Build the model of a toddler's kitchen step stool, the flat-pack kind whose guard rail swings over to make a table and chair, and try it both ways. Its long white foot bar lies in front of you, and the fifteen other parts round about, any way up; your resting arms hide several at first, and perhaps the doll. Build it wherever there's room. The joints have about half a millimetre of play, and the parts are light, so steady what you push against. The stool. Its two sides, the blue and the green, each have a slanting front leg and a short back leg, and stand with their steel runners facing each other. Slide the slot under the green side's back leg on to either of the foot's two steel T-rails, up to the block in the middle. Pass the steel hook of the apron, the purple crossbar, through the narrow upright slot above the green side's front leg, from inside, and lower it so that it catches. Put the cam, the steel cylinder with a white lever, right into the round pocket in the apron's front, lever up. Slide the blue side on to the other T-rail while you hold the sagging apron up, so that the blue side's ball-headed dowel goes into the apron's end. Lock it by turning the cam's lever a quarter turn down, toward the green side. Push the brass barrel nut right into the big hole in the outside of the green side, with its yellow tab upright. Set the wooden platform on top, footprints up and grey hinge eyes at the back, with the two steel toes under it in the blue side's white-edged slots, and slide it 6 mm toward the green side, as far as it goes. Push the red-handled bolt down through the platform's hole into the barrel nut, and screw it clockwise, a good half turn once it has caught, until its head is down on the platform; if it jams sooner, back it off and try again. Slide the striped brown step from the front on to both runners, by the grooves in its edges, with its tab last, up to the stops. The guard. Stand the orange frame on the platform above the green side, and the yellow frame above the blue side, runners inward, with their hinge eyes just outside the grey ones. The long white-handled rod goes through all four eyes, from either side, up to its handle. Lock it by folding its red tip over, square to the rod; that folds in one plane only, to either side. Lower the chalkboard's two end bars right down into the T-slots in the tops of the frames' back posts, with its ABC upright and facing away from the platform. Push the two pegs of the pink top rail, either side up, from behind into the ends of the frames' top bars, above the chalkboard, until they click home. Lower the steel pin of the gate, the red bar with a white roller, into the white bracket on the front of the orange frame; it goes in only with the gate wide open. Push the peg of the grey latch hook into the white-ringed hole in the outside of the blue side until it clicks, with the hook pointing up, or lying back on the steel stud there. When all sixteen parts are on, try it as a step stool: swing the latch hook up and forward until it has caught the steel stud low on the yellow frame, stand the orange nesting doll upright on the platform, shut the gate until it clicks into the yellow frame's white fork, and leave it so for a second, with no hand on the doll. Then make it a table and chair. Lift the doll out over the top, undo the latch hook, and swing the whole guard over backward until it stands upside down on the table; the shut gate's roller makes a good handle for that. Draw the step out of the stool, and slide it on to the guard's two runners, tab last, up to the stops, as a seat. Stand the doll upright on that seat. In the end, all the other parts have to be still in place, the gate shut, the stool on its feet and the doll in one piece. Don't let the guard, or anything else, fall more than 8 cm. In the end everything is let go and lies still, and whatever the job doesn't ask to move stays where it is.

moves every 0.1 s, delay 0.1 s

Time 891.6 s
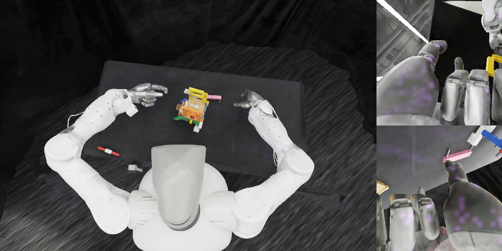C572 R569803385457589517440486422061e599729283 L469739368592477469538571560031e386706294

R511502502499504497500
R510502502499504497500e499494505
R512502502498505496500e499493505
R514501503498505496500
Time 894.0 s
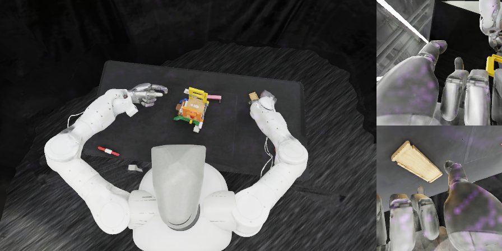C572 R593809388487598516415497447061e594724291 L469739368592477469538571560031e386706294

R504501501500501499500
R502500501
R502500500499501499500e497494505
R504501500499502499500e496493506
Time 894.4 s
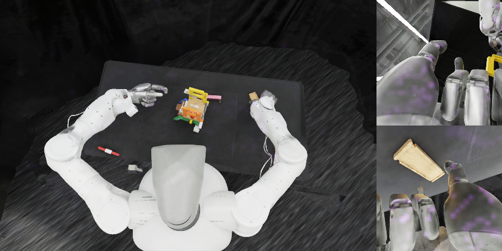C572 R594809388488598515415498448061e594724292 L469739368592477469538571560031e386706294

R504499502
R503500501500501499500
R503500501500502499500
R503500501
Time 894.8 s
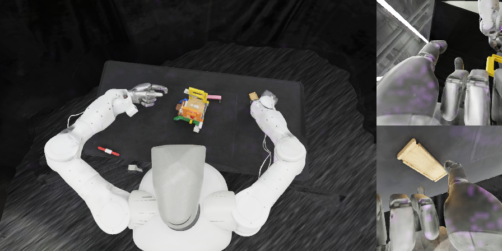C572 R596809388490598515414499450061e593723293 L469739368592477469538571560031e386706294

R504500501500502499500
R502501500e496494506
R500500501
hold
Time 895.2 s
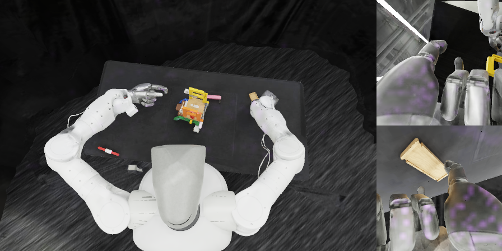C572 R597810388492599515413500452061e592722294 L469739368592477469538571560031e386706294

hold
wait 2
R501503501
R501506501
R499511501
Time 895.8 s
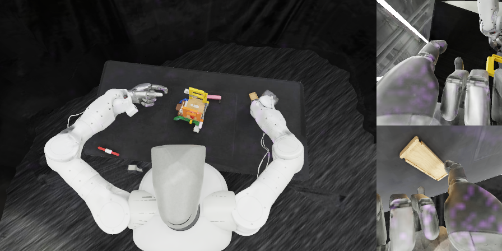C572 R597811388492599515413500452061e590723295 L469739368592477469538571560031e386706294

R499514501
R498514501
R499509501e491501506
R499508501e492499507
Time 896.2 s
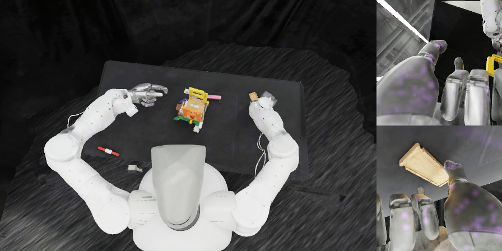C572 R597816389491599515412500452061e588725297 L469739368592477469538571560031e386706294

R500507502
R499506501500499500496
R499504501
R499503502499500500490
